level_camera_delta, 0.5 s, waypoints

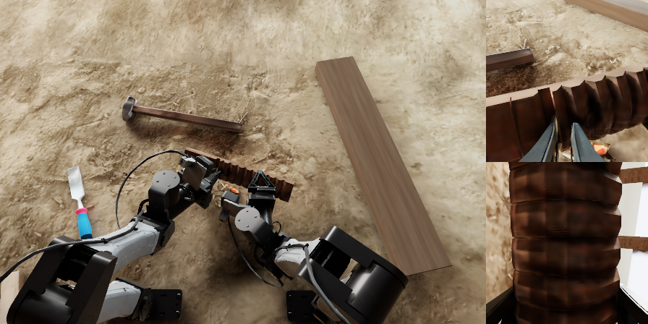R 42 778 272, -2 34 94, 7 -94 34, 72. L -76 762 296, 60 42 68, 78 -12 -61, 14. Camera 853, 0 92 40, 100 0 0

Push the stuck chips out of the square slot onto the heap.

R499498501500500502483 L506484517502499499499
